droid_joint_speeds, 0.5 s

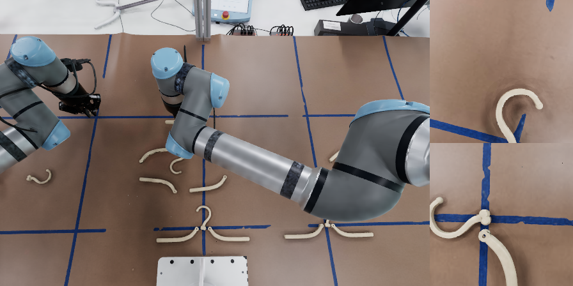R joints 34 -18 42 -76 113 -208, 569 70 36, -1 0 -100, -100 -3 1, 11. L joints -53 -118 -76 -109 -125 -62, 604 391 37, 0 0 -100, 24 -97 0, 17. Camera 190 -22 798, 36 -3 -93, -3 -100 2

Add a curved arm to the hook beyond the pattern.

[-0.01, 0.01, -0.07, 0.06, -0.01, 0.01, 1.00, 0.03, -0.01, 0.06, -0.07, 0.01, 0.02, 1.00]
